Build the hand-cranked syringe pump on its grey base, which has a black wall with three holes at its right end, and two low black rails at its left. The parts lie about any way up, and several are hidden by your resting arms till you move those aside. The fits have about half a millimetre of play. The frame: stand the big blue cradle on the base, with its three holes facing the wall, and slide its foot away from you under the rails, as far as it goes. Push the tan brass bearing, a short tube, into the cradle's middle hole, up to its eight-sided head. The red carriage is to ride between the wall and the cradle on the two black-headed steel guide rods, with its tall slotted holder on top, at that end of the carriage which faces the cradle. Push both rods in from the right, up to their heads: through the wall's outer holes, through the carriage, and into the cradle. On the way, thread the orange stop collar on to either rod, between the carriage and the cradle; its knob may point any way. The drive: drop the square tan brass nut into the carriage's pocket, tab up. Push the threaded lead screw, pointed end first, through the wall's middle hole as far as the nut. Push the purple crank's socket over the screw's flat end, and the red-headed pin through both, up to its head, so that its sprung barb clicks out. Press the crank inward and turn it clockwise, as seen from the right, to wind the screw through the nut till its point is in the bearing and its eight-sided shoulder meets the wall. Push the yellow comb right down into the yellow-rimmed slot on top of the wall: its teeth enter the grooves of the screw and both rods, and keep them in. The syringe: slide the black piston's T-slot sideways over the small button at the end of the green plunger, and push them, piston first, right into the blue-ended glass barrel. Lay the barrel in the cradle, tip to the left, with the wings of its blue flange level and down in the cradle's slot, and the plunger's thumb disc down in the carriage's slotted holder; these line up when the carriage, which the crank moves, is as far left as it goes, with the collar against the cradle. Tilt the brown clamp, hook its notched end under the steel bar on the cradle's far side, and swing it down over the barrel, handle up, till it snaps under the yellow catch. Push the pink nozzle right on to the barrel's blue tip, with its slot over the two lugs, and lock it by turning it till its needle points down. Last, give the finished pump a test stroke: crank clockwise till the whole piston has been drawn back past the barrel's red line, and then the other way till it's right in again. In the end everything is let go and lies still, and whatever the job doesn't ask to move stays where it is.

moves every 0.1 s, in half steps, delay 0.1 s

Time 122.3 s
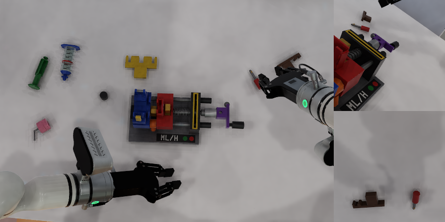C575 R556705321475580555409500458031e608623237 L507718270584553513540455420026e414648219

hold
R500518502
R500538502
R502564498498500500493
R498576498498500500493
R494570502498500500495
R489558507
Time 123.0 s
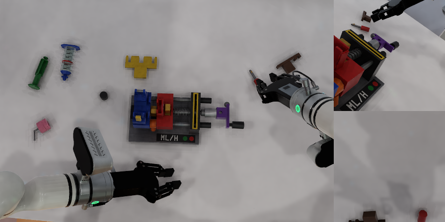C575 R556718322475580555409500459025e604627237 L507718270584553513540455420026e414648219

R491540511
R491528509
R495512506500500502476
R496504502500500500476
R500500500500500500488
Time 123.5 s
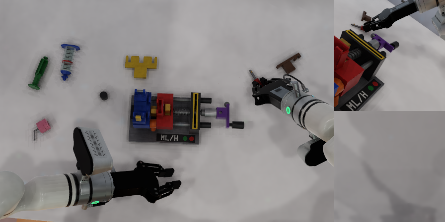C575 R554726323475580555409500458011e599631239 L507718270584553513540455420026e414648219

R502500500500500500490
R502500500500500500490
R504502500500500498490
hold
hold
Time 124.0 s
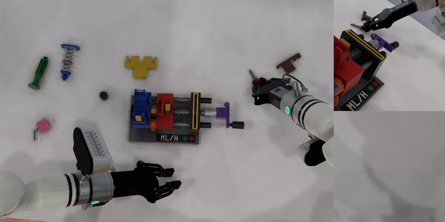C575 R555726324475580555409500458011e600631239 L507718270584553513540455420026e414648219

hold
hold
R498478498498504504490
R496454496497506506490
R491452493486528527490
R487462483474548546490
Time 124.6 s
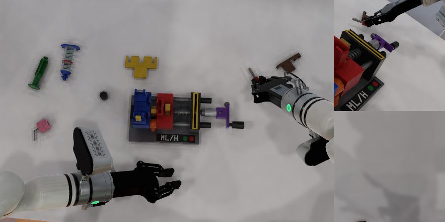C575 R553720323473580554407493464011e602630239 L507718270584553513540455420026e414648219

R478470474466554553490
R476472476464556553490
R474474476462556551490
R472474476460554551490
R472474476458554550490
